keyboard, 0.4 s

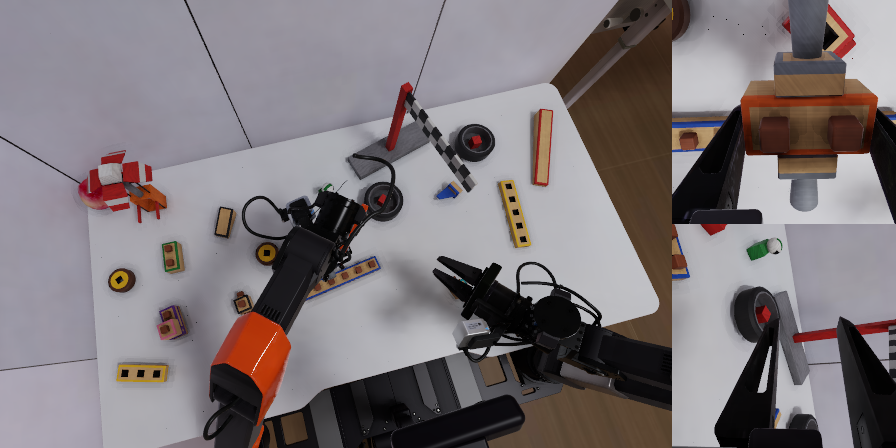R 182 644 106, -77 25 58, 7 -88 47, 32. L -34 724 154, -4 97 25, 91 -7 40, 63. Camera 823, 0 96 28, 100 0 0

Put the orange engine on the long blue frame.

L> a11 f7 s3 e1 j3 x40
